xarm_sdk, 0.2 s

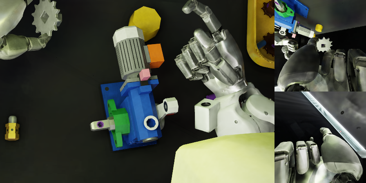R 434 -31 325, 15 80 57, -91 -11 40, 46, tips -52 -70 200, -47 -123 200, -22 -77 100, -1 -79 92, 17 -86 81. L 493 198 181, 30 -57 -76, 95 11 29, 55, tips -52 68 199, -53 137 200, -21 76 100, 0 78 94, 19 84 83. Camera 140 211 900, 29 -24 -93, -3 -97 24
right.set_servo_cartesian([434.1, -31.3, 324.9, 35.1, 45.5, 123.7])
right.set_gripper_position(409)
right.move_thumb(-51.5, -69.8, 200.2)
right.move_index(-46.9, -123.0, 200.0)
right.move_middle(-21.7, -77.2, 99.6)
right.move_ring(-1.3, -79.4, 92.0)
right.move_little(16.6, -85.5, 80.7)
left.set_servo_cartesian([492.7, 198.5, 180.9, 158.9, 35.2, 84.2])
left.set_gripper_position(496)
left.move_thumb(-51.7, 67.6, 198.6)
left.move_index(-53.2, 137.4, 200.1)
left.move_middle(-20.5, 76.2, 99.7)
left.move_ring(-0.2, 77.7, 94.0)
left.move_little(18.7, 84.5, 82.9)

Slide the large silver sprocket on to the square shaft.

right.set_servo_cartesian([434.1, -31.3, 324.9, 35.1, 45.6, 123.8])
right.set_gripper_position(434)
right.move_thumb(-51.3, -70.3, 200.1)
right.move_index(-46.7, -122.3, 199.9)
left.set_servo_cartesian([480.0, 157.5, 213.8, 150.1, 49.4, 79.2])
left.set_gripper_position(111)
left.move_index(-53.4, 137.8, 200.1)
left.move_middle(-20.4, 76.1, 99.8)
